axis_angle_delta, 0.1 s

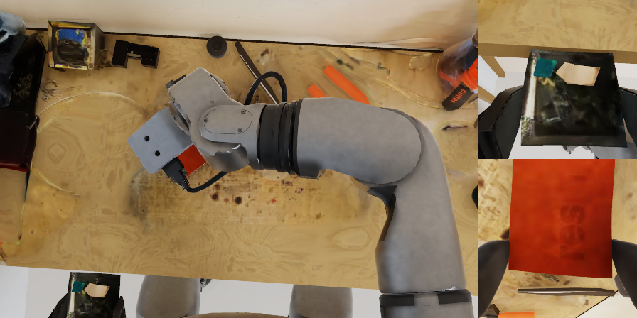R 249 47 46, -3 5 -100, 81 58 0, 76. L 11 205 -1, 80 -6 -60, -4 -100 5, 70. Camera 158 -1 699, 7 1 -100, 0 -100 -1

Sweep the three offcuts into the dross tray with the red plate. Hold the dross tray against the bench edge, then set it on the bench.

right position: -0.8 1.5 -0.2; rotation: -0.16 -0.01 0.99 2.7; gripper: 3.4
left position: 0.0 0.0 0.0; rotation: 0.08 -1.00 -0.01 0.1; gripper: 2.9
